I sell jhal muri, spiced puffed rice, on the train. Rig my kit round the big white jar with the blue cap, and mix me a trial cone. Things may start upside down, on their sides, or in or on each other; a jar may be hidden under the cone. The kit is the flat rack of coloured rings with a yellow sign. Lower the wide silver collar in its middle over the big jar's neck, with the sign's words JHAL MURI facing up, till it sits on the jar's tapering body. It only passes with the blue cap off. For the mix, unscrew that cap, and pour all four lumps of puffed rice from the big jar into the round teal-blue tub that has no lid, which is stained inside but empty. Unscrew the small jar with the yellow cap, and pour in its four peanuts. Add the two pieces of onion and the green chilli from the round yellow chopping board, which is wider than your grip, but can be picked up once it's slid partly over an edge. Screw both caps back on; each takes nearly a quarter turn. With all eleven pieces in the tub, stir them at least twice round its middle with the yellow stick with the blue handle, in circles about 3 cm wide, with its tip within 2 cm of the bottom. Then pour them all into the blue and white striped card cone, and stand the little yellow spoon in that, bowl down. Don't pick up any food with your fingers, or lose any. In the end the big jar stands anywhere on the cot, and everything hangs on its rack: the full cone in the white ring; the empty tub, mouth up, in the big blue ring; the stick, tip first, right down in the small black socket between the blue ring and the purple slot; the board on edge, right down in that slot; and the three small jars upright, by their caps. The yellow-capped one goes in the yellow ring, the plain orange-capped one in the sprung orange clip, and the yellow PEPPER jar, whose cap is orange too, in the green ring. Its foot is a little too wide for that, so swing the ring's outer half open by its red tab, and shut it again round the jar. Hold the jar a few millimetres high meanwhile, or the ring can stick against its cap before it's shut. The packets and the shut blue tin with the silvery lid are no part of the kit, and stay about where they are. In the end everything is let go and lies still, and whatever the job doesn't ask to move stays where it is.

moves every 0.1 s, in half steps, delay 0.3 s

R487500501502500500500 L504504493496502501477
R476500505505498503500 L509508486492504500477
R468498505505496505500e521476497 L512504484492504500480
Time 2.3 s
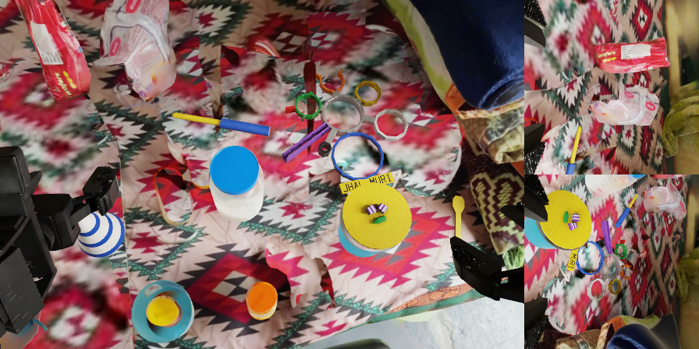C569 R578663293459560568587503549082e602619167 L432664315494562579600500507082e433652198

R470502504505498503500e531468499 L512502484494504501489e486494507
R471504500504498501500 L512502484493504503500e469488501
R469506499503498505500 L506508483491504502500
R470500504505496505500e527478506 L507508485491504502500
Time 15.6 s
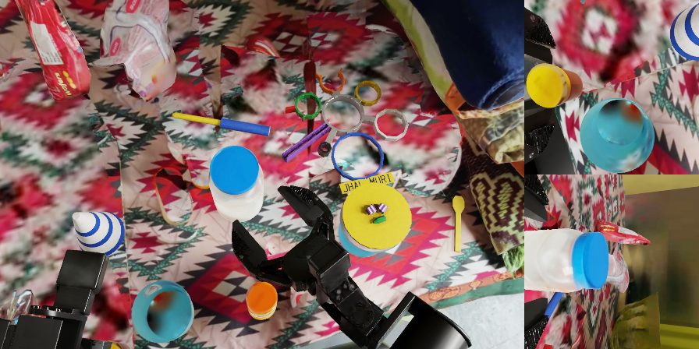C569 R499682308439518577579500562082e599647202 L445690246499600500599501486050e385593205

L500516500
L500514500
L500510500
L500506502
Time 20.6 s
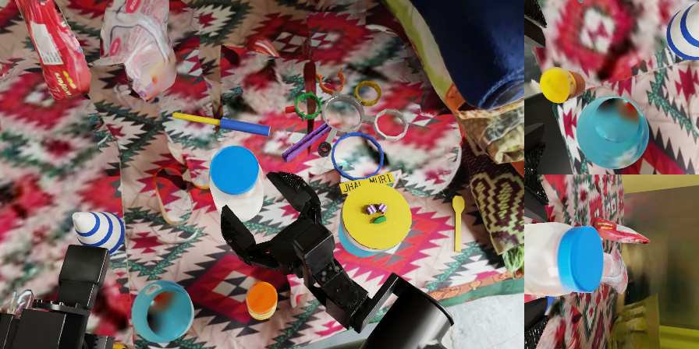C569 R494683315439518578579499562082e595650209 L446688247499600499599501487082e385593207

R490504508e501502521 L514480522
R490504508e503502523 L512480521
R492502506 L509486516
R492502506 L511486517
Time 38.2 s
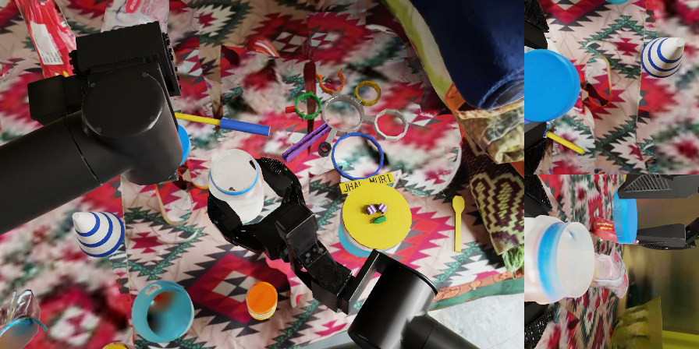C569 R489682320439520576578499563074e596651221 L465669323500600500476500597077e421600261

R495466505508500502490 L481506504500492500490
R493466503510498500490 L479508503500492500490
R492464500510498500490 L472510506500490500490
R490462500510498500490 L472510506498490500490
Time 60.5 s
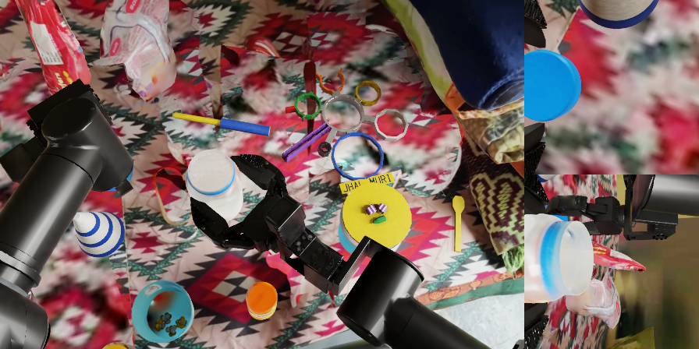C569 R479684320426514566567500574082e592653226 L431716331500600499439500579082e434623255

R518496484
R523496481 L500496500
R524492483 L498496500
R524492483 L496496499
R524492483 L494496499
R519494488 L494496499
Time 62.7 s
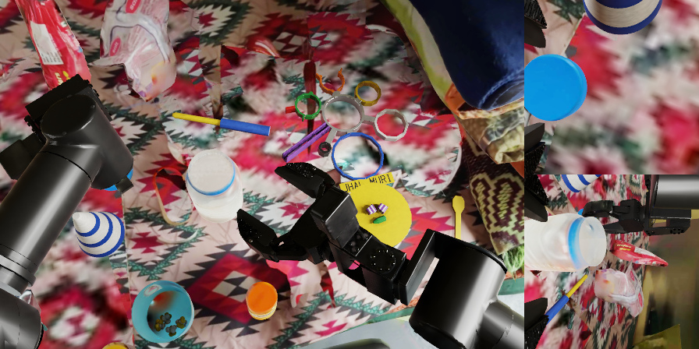C569 R499677312429536561565499576082e613642223 L432713331501600499439501579082e432622255

R524486522496500491500 L494496501
R526492520496500491500 L494496499
R526492522496498491500 L494494499
R526492522496498491500 L494496499
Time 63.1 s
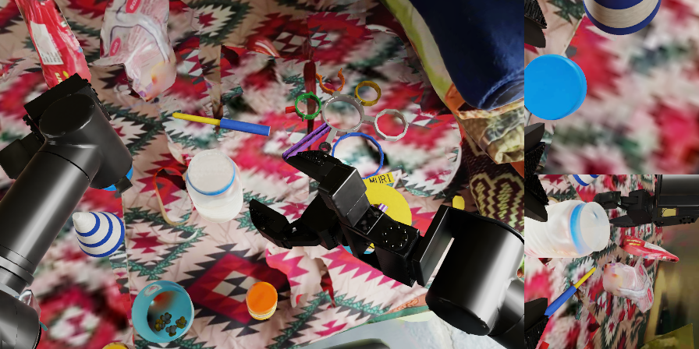C569 R505676316432545558564499577082e615640228 L432712331501600499439501579082e432622255

R528492523496500491500 L494496501
R526492522496500491500 L494496501
R526492522496500491500 L494496501
R526492522495498493500 L494496499
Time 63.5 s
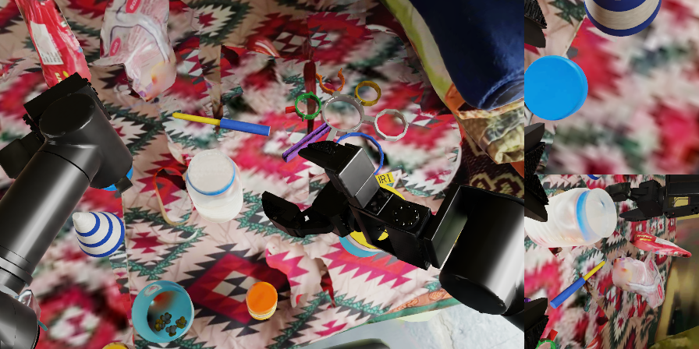C569 R510676319435553554563499577082e616639233 L432711331501600499439501579082e431622255

R526494522496498491500 L494496499
R530496523496500491500e495498521 L492496500
R528494523496500491500e495498521 L492496500
R528494523496500491500 L492496500
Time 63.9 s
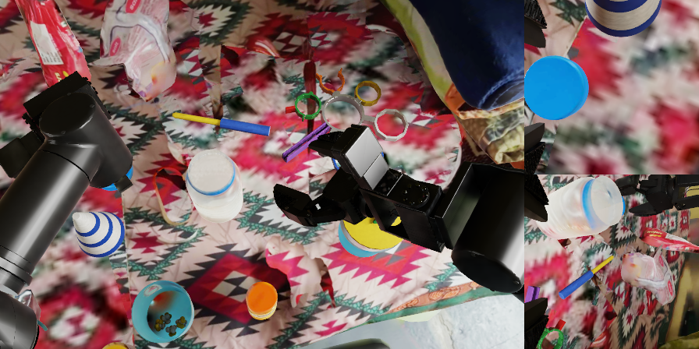C569 R515676322437559551562498578082e617637237 L432711331501600499439501579082e431622255

R525492524496500491500 L492498498
R526494522496500491500 L494498499
R526494522496500491500 L494496499
R528496521494500490500 L494496499
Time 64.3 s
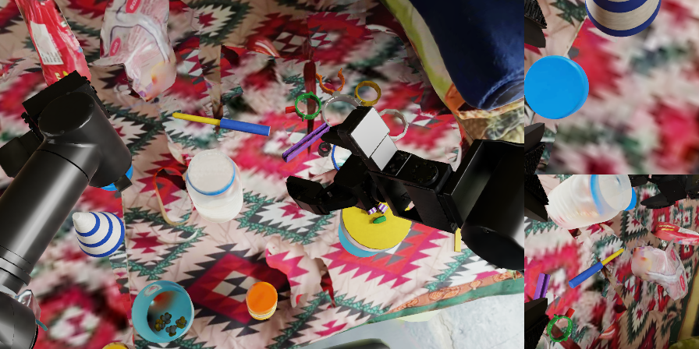C569 R519676324441564548562498579082e617636241 L432710331501600499439501579082e431622255

R528496523494500490500 L492496500
R527494525494498490500 L492496500
R528494523494498490500 L492496498
R528496521494500490500 L494496499
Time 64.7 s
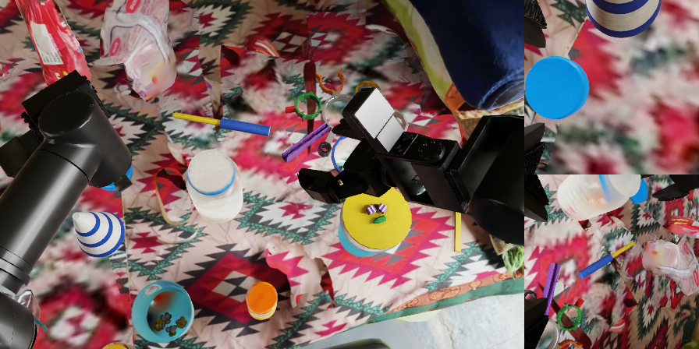C569 R524677327445570545561498579082e616635247 L432710331501600499439501579082e431622255

R521496517495500493500 L494496499
R521496517495500493500e509472531 L494496499
R525498518494498490500e510466537 L492496500
R532496524494498488500 L492496500
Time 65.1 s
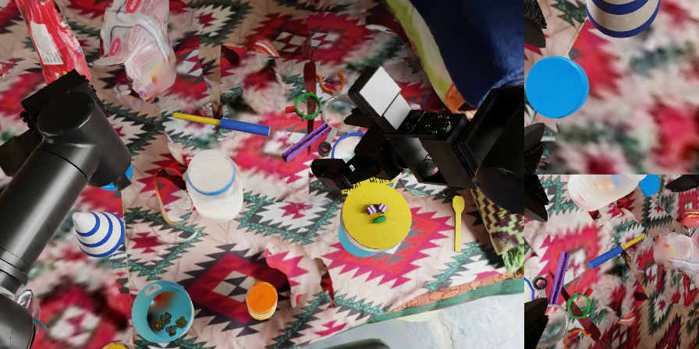C569 R530676331449576540560498580082e616631254 L432710331501600499439501579082e430621255

R528496521494500488500 L494496501
R526498520494500488500 L494496499
R524496520492498490500e506460538 L494494499
R517496514495500493500e512462527 L492496500
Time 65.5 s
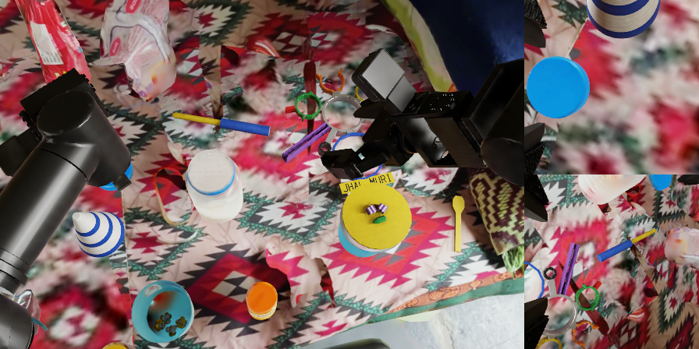C569 R535677334455582536559498580082e617625260 L432709331501600499439501579082e430621255

R520498519500500492500 L492498500
R519506515496498491500 L494496501
R526504520494500490500 L494496499
R527504518492500490500 L494496499
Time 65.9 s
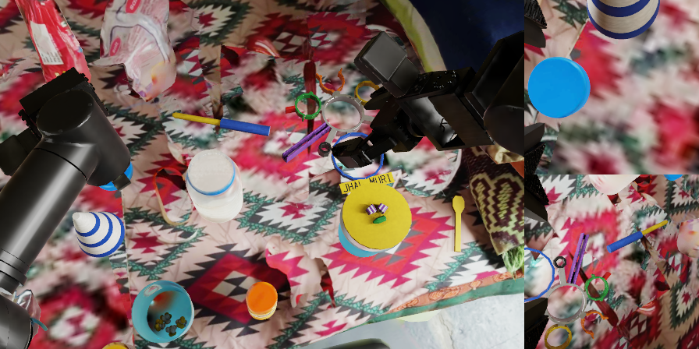C569 R539677336459586531558498581082e617620265 L432708331500600499439501579082e430621254

R529506519492500488500e499458531 L492496498
R528506521492498488500e501454531 L494496499
R520500519498500491500 L494498501
R515504514497500493500 L494498501
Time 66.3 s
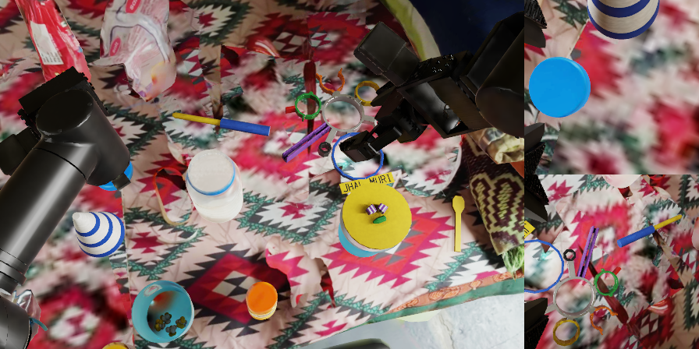C569 R543678338464589526558499582082e616617269 L432708331501600499439501579082e430621254

R516512510495498493500 L494498501
R521514515496500491500 L496496501
R519514515494500492500e493470521 L496496501
R521514515494498492500e493466523 L496496499
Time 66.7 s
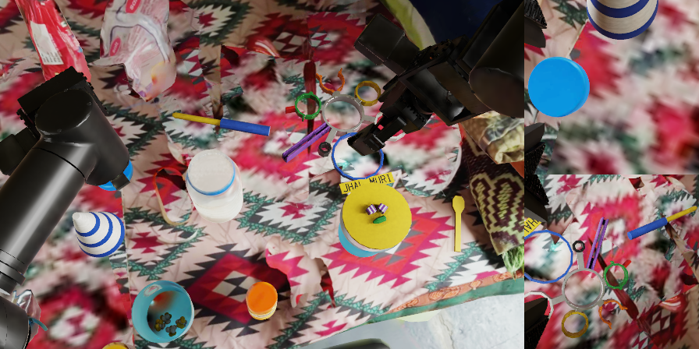C569 R548681341470593522557498582082e616611274 L432708331500600499439501579082e430621254

R528514521494500490500 L496496499
R525516516494500490500 L494498499
R512508509497500493500 L492498498
R512508509497500493500 L492498500
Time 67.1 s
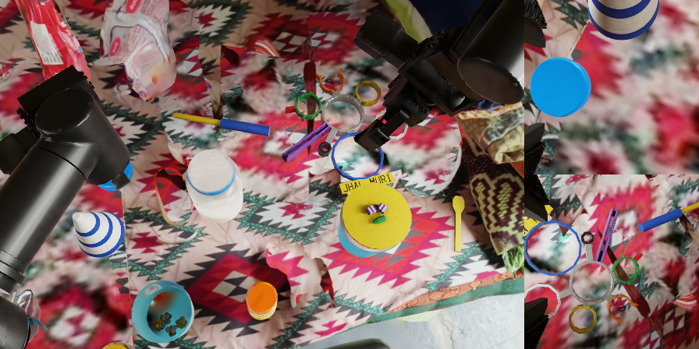C569 R552684344475595518556499583082e614607278 L432707331501600499439501579082e429621254

R513512513495498493500e488480518 L496500501
R519518515495498493500e487476520
R521516517496500491500
R521518515494500490500
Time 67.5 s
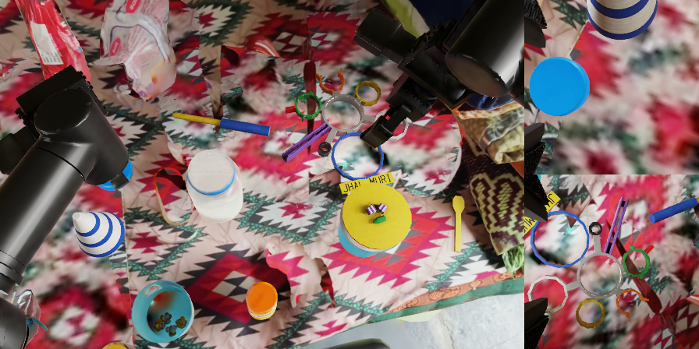C569 R555687345480597514556500583082e611605280 L431707331500600499438501579082e429621254

R517516514494498492500
R521516515495500493500
R517516514497500493500
R514514511497498493500 L498500500
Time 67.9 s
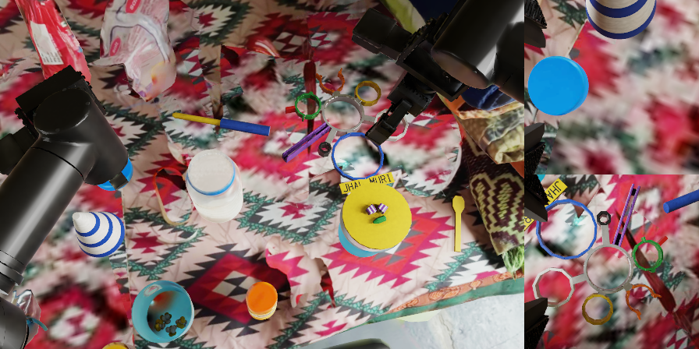C569 R559691348485598509555500584082e608603284 L431707331500600499439501579082e429621254

R514512511495498493500 L498502500
R512510511497500495500
R511508513497500495500
R512508511e485486513 L500502498
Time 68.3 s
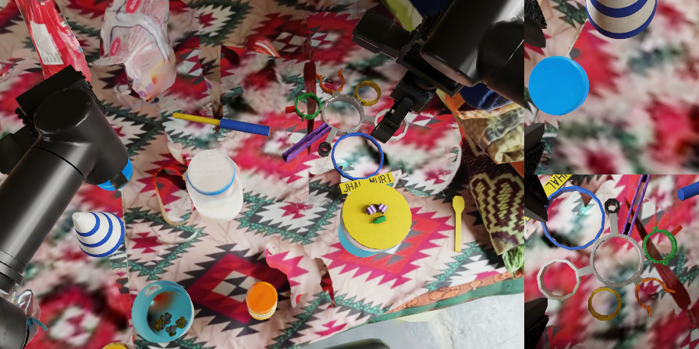C569 R562695349490599506554500584082e605602286 L431707331500600499439500579082e429621254

R508506510499500496500 L500504498
R514504511
R506504508499500496500
R506504508
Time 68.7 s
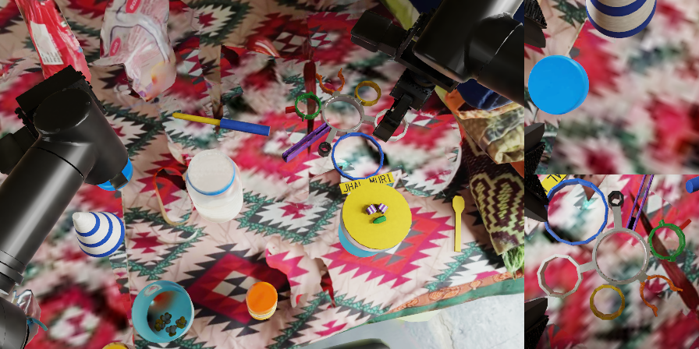C569 R564697350492600504554501584082e602601288 L431707331500600499439500579082e429621254

R504504509498498498500 L500504498
R508504508 L500504498
R506504508498500498500
R506502508499500496500
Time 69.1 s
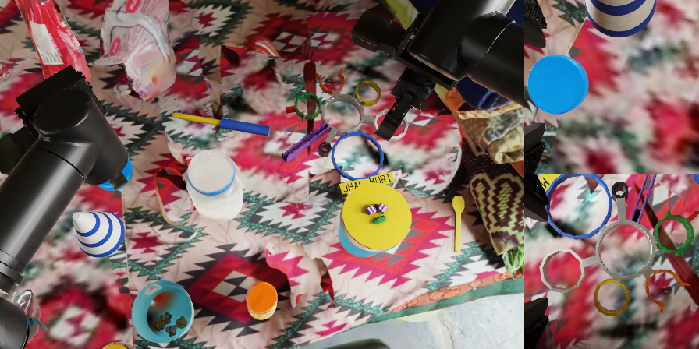C569 R566699352495600502554501584082e600600289 L431707331500600500439500579082e429621254

R504502509 L502502500
R504502509498500498500
R506504508 L500502500
R506504508498500498500
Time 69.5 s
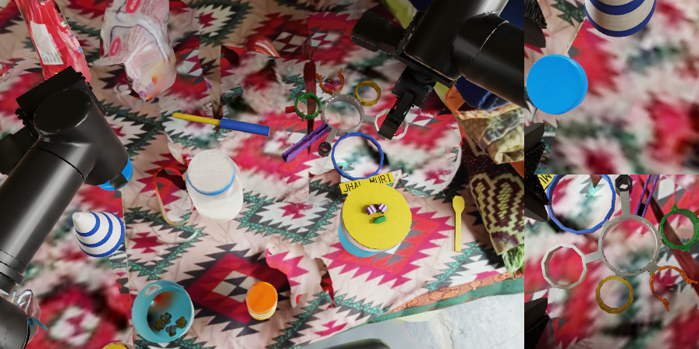C569 R567700352497600501554501584082e597600290 L431708331500600499439500579082e430621254

R508504508
R503500507 L502502498
R501498506
R499496504
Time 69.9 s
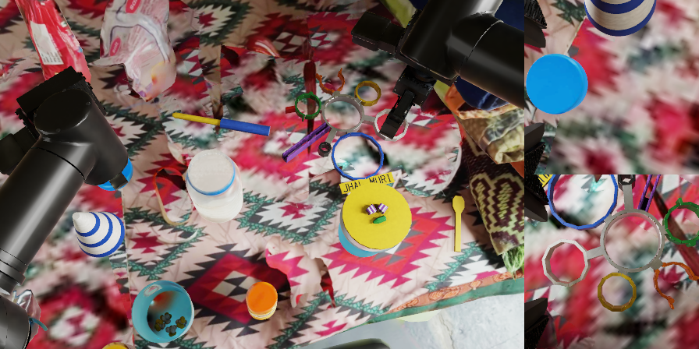C569 R568701353499600499554502584082e596601291 L431708331500600499439500579082e430621255

R497496503
R497496503
R499496504
R499496504
R499496504
R499498504
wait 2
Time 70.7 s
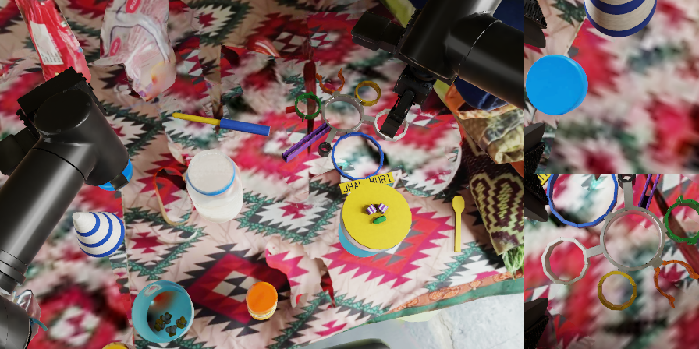C569 R569701353499600499554501584082e595601291 L431708331500600499439500579082e430621255

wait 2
R498508502500498498500
R498518502
R498524500
R503524497
R503522497
R500520498
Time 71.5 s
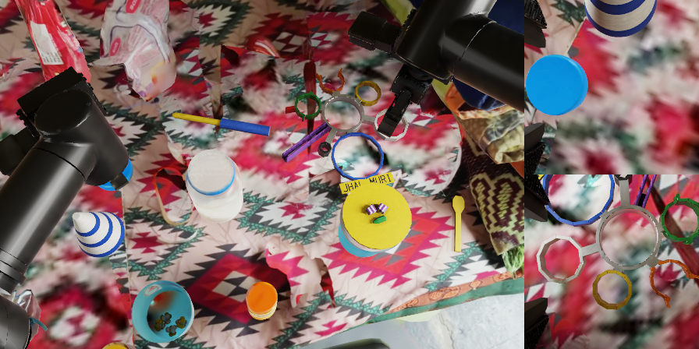C569 R568703354499600500553500585082e594601291 L431708331500600499439500579082e430621255

R500518498498500498500
R500516498
R501512496
R503512497
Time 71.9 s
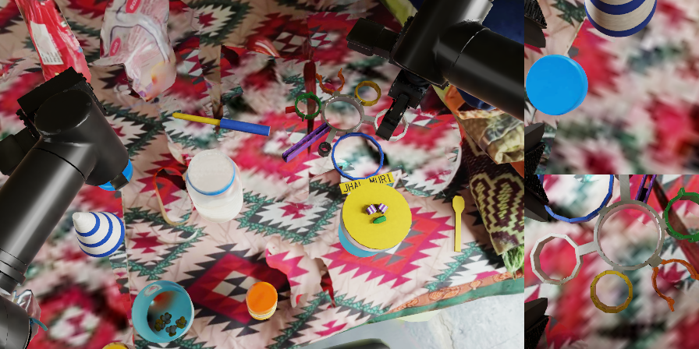C569 R568707355500600500553500585082e592603291 L431708331500600499439500579082e430621255

R503512497
R501514496
R501514496
R501514496
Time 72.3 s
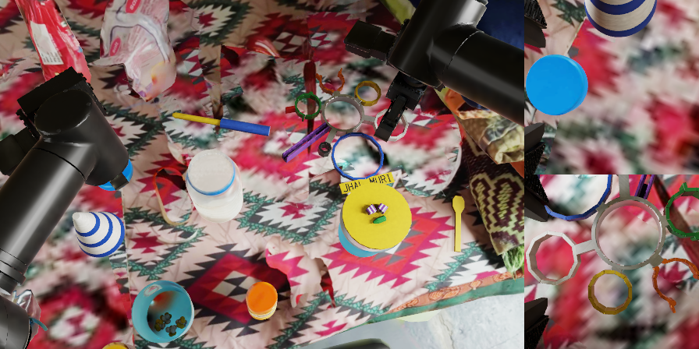C569 R568708355500600500553500585082e590604291 L431708331500600499439500579082e430621255

R503514497
R503514497
R501514496
R501514496
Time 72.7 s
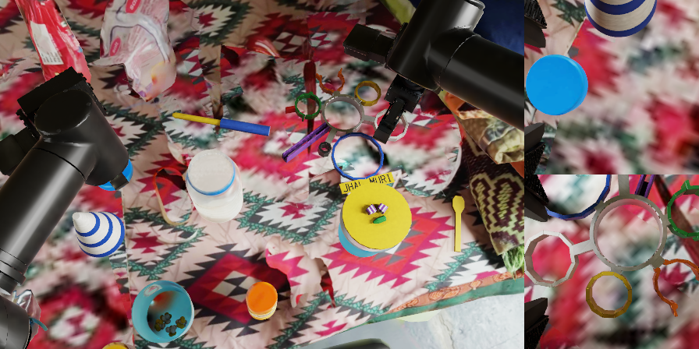C569 R568710355500600499553500585082e589605291 L431708331500600499439500579082e430621255

R502514498
R502512498
R503508497
R501504496
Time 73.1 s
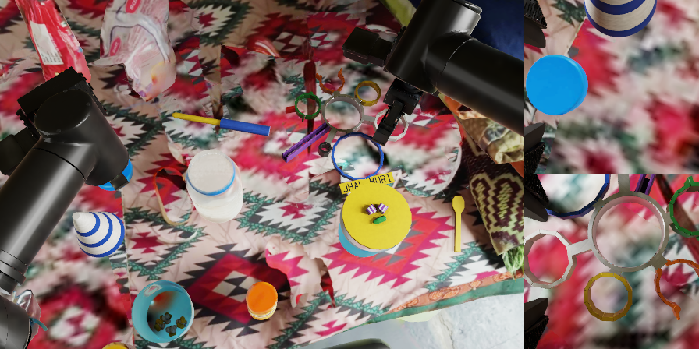C569 R568712355500600500553500585082e589606291 L431708331500600499439500579082e430621255

R501504496
R501504496
R501504496
R501502496
R501502496
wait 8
R500500500500500500460
R500500500500500500460
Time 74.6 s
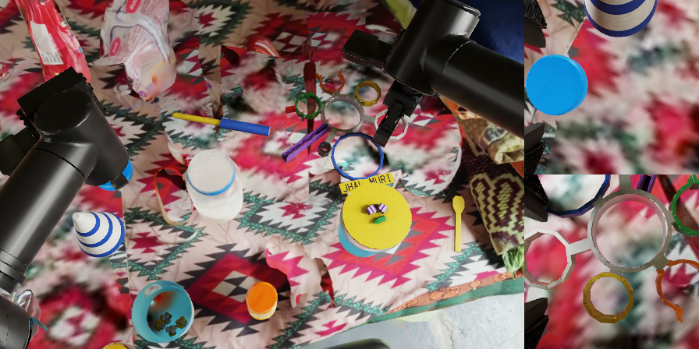C569 R568713354500600499553500585082e588607291 L431708331500600499439500579082e430621255

R500500500500500500460
R500500500500500500460
R500500500500500500460
R500500500500500500460
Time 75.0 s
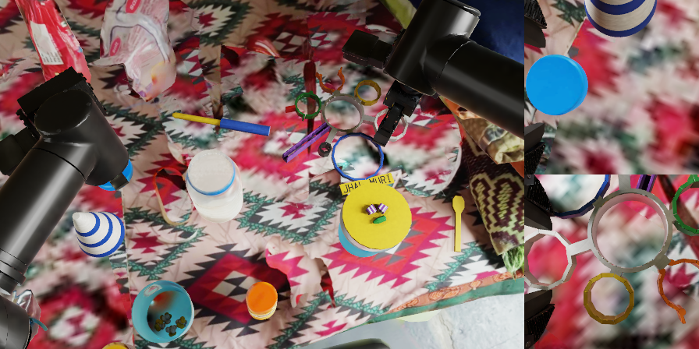C569 R568713354500600499553500585066e588607291 L431708331500600499439500579082e430621255

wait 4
R496462501
R493424505500498500490
R473398519502490500490
R458398523504486501490
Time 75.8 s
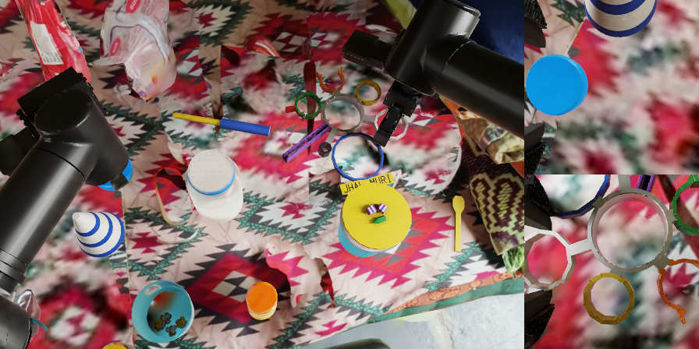C569 R568713354501600499553501585067e589606291 L431708331500600499439500579082e430621255

R443402526502482500490
R440402531502478500490
R433402534502476500490
R433404534502476500490
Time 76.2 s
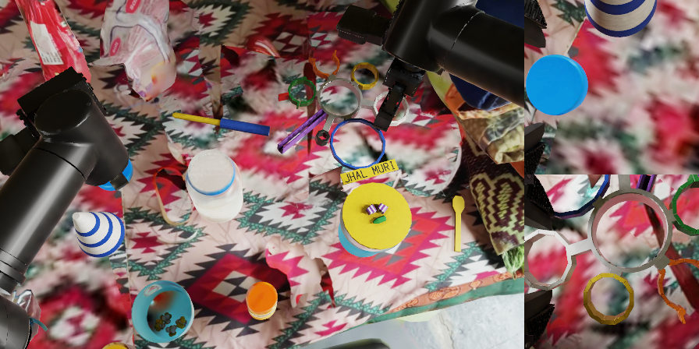C569 R563695355501600498548501588067e591597293 L431708331500600499439500579082e430621255

R429414533502474500490
R429422531504472501490
R446450521502480500490e468484505
R464474514502486500490e477498503
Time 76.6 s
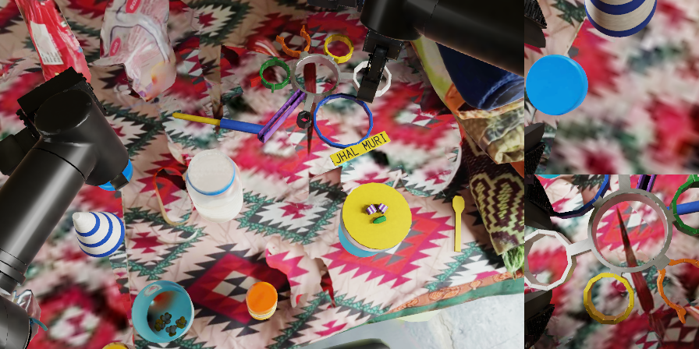C569 R548675361501600498530502595067e583587297 L431708331500600499439500579082e430621255

R470492506500490502490
R469492503500488500490
R470488507500488500490
R469486509502488500490
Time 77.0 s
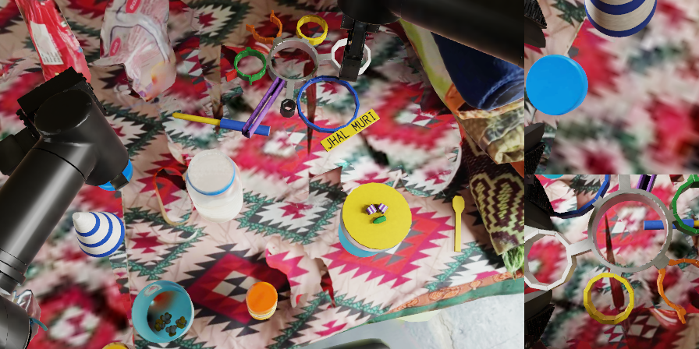C569 R540669364501600499519501598067e578584298 L431708331500600499439500579082e430621255

R482488508502492500490
R481492504500492500490
R475494503500490500490
R467494503502486500490
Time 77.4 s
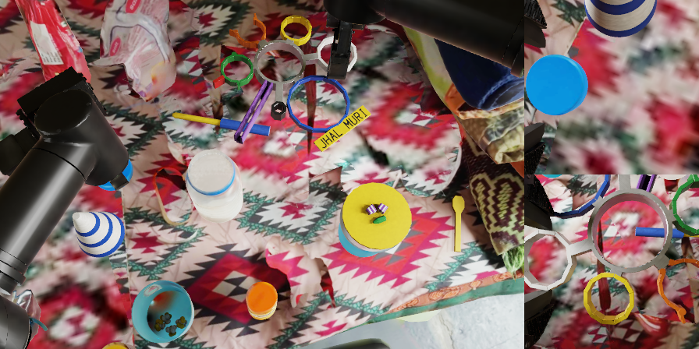C569 R534668364501600499511501599067e573583298 L431708331500600499439500579082e430621255

R467494503502486500490
R469492503500486500490
R469492503500486500490
R481494504502492500490
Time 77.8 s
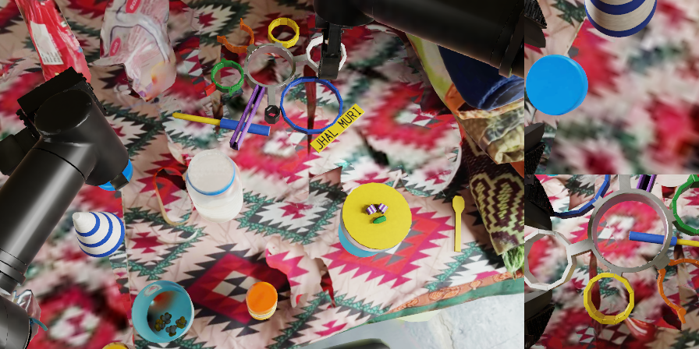C569 R530668364501600499504501600067e571583298 L431708331500600499439500579082e430621255

R482494498502492500490
R475494494502488500490
R469494493500486500490
R467494493500486500490
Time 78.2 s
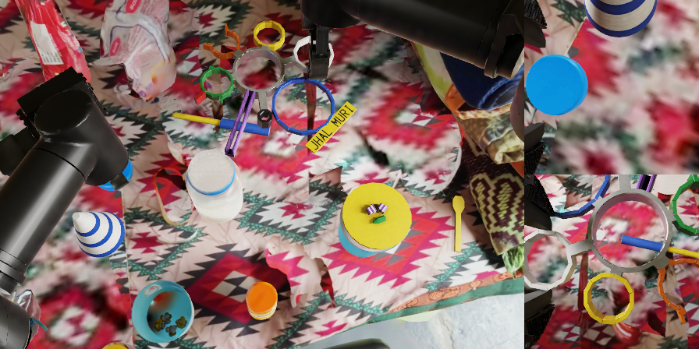C569 R525668364501600499496501600067e568583298 L431708331500600499439500579082e430621255

R469494493500486500490
R477494495502488500490
R476494490502486500490e502504500
R474494486500486500490
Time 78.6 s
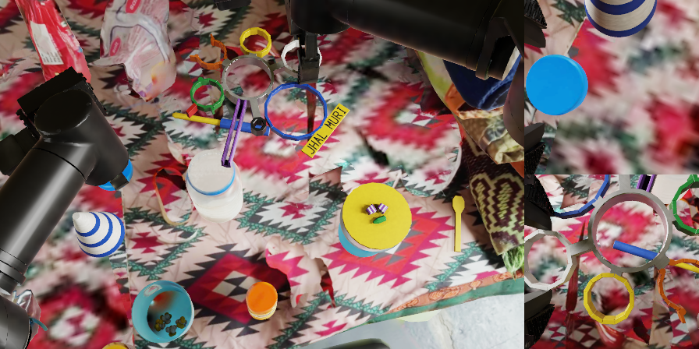C569 R520668362502600499487501599067e566583298 L431708331500600499439500579082e430621255

R470496479498486502490
R471498481500486502490
R471496481500484502490
R474494486502486500490
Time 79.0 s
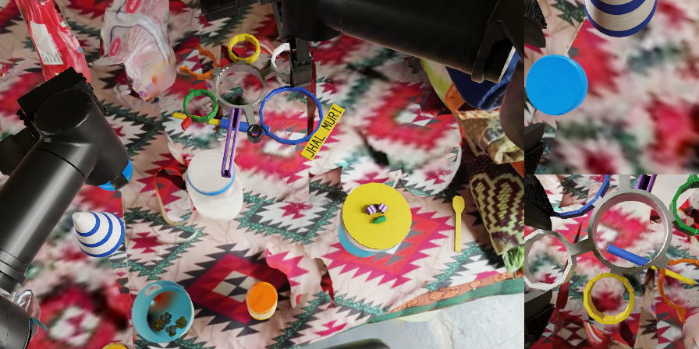C569 R516668360502600500479501598067e566584298 L431708331500600499439500579082e430621255

R479494485502488500490
R480494481500488500490
R478494481500486500490
R478494481502486500490
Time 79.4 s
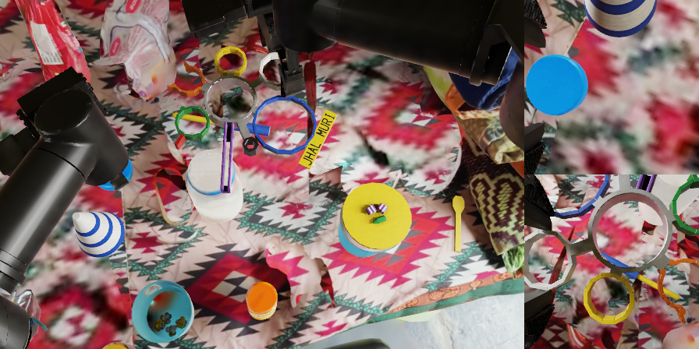C569 R511668356501600499469501595067e566583298 L431708331500600499439500579082e430621255

R478494479502486500490
R480494479500486500490
R486494489500490500490e502508500
R487494487500492500490e502508500
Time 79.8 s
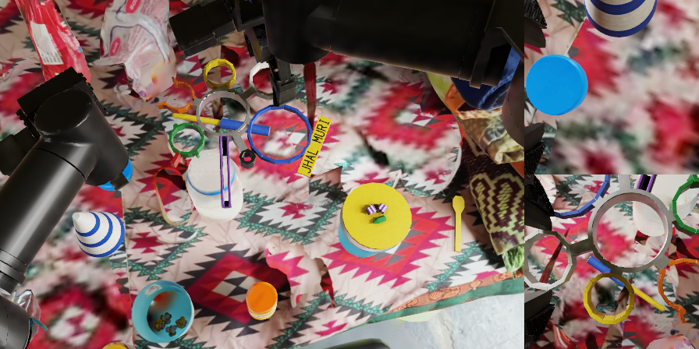C569 R507668352502600499461501592067e566583298 L431708331500600499439500579082e430621255

R481500477500490502490
R481500475500488500490
R484498478500490500490
R486496480500490500490
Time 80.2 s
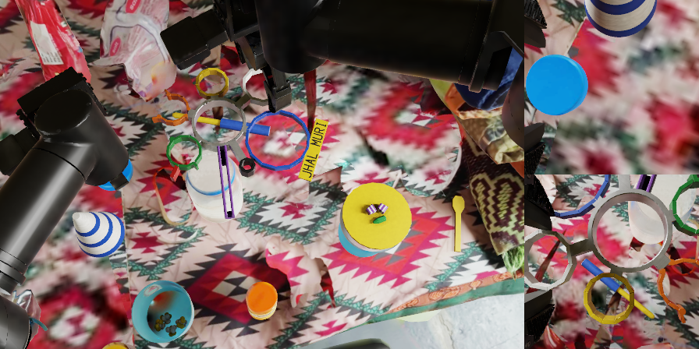C569 R503668348502600500453501588067e567584298 L431708331500600499439500579082e430621255

R486496482500490500490
R489496487502492500490
R488496489502492500490
R491494494
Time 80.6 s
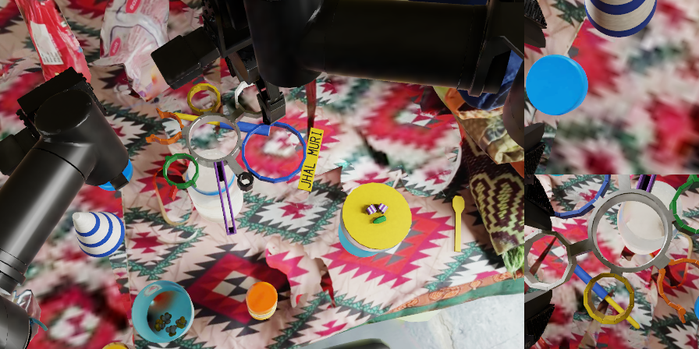C569 R501668343502600499448502585067e567584298 L431708331500600499439500579082e430621255

R493496494500496500490
R492498492500496500490
R492500492500494500490
R492500492
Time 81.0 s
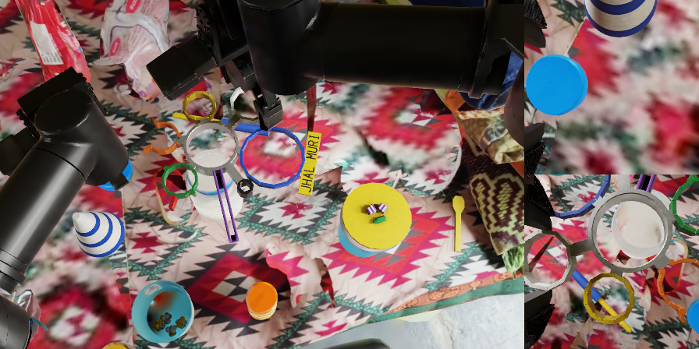C569 R499669341502600500445501583067e567583298 L431708331500600499439500579082e430621255

R492500492502496500490
R492500492502494500490e504510499
R494502492e502510498
R492504490498496502490
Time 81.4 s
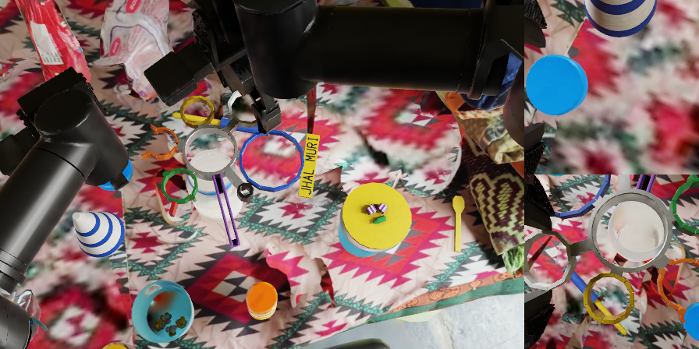C569 R498669340502600500443501582067e567584298 L431708331500600499439500579082e430621255

R492500490
R492500492500496502490
R492502492
R494502492500496500490
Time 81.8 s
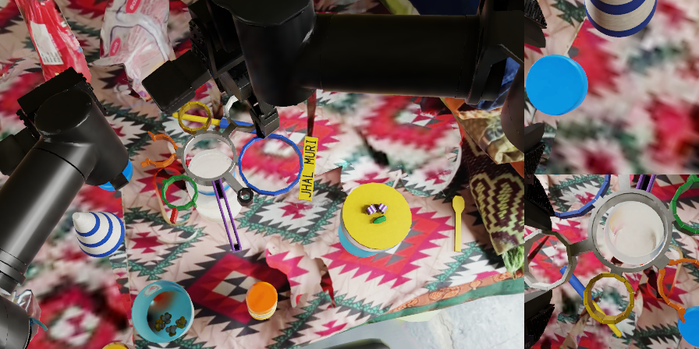C569 R497670338502600500440501580067e567585298 L431708331500600499439500579082e430621255

R494500492
R493500494500496500490
R495498495
hold
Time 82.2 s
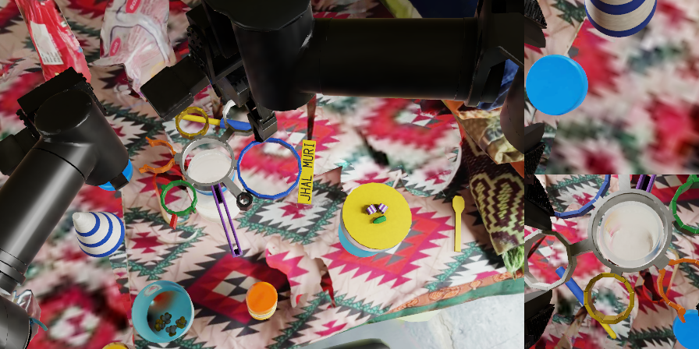C569 R496671337502600500439501579067e567585298 L431708331500600499439500579082e430621255

hold
hold
hold
R502502500
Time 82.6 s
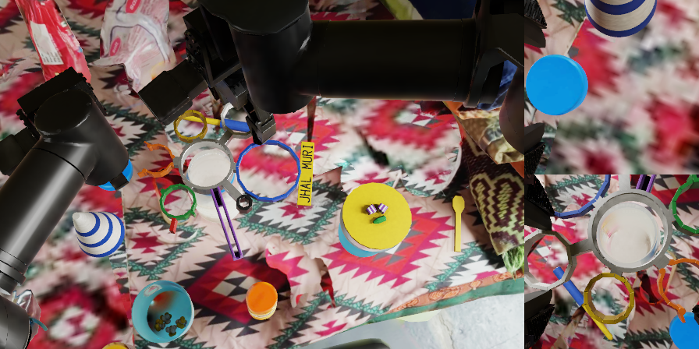C569 R496671336502600500437501578067e567585298 L431708331500600499439500579082e430621255

R504504499499500496490
R507506497
R505504497
R502504498500502498490
R502508500
R500510500
